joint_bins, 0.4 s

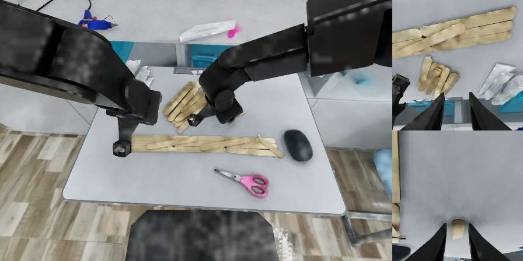R joints -82 12 118 -83 -62 34 74, 531 -75 13, 15 -34 -93, 91 42 0, 29. L joints 92 -35 -113 128 -33 -71 -4, 471 143 108, 38 -8 -92, 20 98 0, 32. Torso joints 160. Base. Camera 217 26 461, 50 0 -86, 0 -100 0

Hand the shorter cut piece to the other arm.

127 127 127 128 127 129 129 25 128 128 128 128 128 128 128 87 128 128 128 128
